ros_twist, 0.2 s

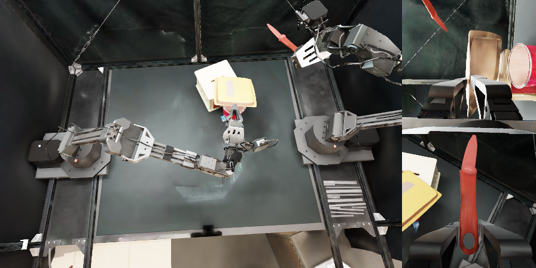R 181 -309 327, 54 17 -82, 47 -87 13, 22. L 69 -111 207, 97 -26 2, 1 -1 -100, 5. Camera -305 9 926, 37 0 -93, -5 -100 -2

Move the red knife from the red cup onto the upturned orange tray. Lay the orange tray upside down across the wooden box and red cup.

right_twist: {linear: {x: 0.000, y: 0.000, z: 0.000}, angular: {x: 0.00, y: 0.00, z: 0.00}}
right_gripper: {position: 0.005}
left_twist: {linear: {x: -0.035, y: 0.000, z: -0.115}, angular: {x: -0.01, y: 0.00, z: 0.00}}
left_gripper: {position: 0.000}
